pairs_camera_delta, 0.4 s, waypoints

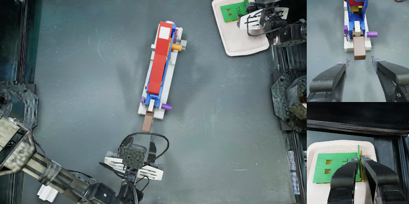R 321 -323 936, -18 -71 69, 98 -20 4, 2. L -28 101 782, 22 -71 67, 97 22 -8, 35. Camera 874, -1 -24 -97

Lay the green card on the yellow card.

R: position x=+2 y=+1 z=+3 rotation rx=+0.3 ry=+0.4 rz=-0.4 grip=-2 | L: grip=-1
